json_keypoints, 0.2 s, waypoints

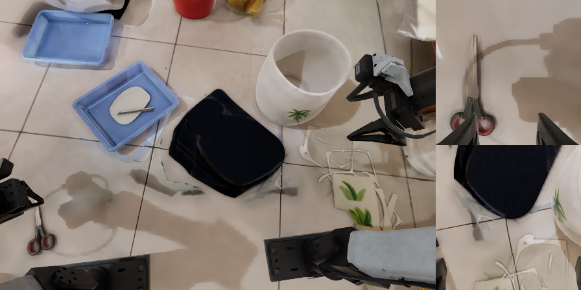R 263 -312 265, 4 46 -89, 91 -38 -15, 98. L 171 418 85, -2 -3 -100, 40 -92 2, 45. Camera 115 -1 621, 30 -9 -95, -11 -99 6
{"right": {"points": [258.0, -368.0, 371.2, 209.5, -290.3, 273.9, 316.9, -334.5, 256.0]}, "left": {"points": [173.4, 421.3, 204.7, 183.5, 388.3, 85.3, 157.6, 447.8, 84.3]}}

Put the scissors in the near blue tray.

{"right": {"points": [257.7, -367.9, 371.4, 209.4, -289.6, 274.2, 317.0, -334.9, 256.1]}, "left": {"points": [152.6, 434.9, 206.0, 161.4, 403.8, 85.9, 140.7, 465.8, 86.1]}}
